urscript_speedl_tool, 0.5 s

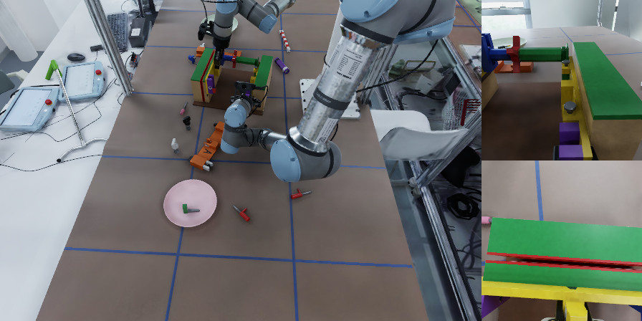R -111 872 1167, -20 98 6, 18 -2 98, 21. L 32 939 1016, 18 49 85, 98 0 -21, 31. Camera 1026, 0 82 58, 100 0 0

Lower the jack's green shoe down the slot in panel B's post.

speedl(in_tool([-0.006, 0.000, 0.023, 0.00, 0.00, 0.00]), a=5) # right
rq_move(254) # right
speedl(in_tool([-0.001, 0.000, -0.001, 0.00, 0.00, 0.00]), a=5) # left
rq_move(255) # left
